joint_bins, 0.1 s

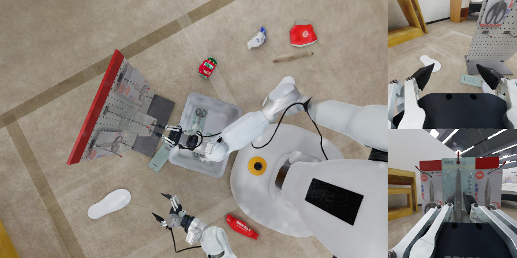R joints -29 76 -38 77 15 24 60, 627 10 456, 94 3 35, 3 -100 -2, 19. L joints 57 -20 15 -112 -65 -10 -37, 505 324 309, 90 0 -43, 0 -100 0, 95. Camera 465 -18 1184, 1 -4 -100, -93 -37 0

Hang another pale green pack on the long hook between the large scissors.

130 130 129 124 130 129 126 15 128 128 128 128 128 128 128 254
